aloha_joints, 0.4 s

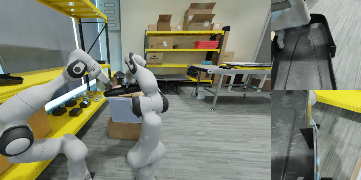R joints 27 -8 -13 -80 27 58 -44, 372 -58 668, -36 34 -87, 87 46 -18, 5. L joints -30 -54 -2 -117 -21 104 73, 207 30 752, 36 -60 -71, -88 -46 -5, 48. Camera -520 -225 943, 94 9 -32, 10 -100 0
[-0.529, -0.946, -0.040, -2.047, -0.361, 1.807, 1.277, 0.61, 0.469, -0.142, -0.218, -1.394, 0.479, 1.021, -0.768, 0.06]

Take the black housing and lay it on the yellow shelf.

[-0.530, -0.944, -0.038, -2.036, -0.358, 1.798, 1.275, 0.65, 0.469, -0.140, -0.219, -1.388, 0.476, 1.019, -0.768, 0.00]
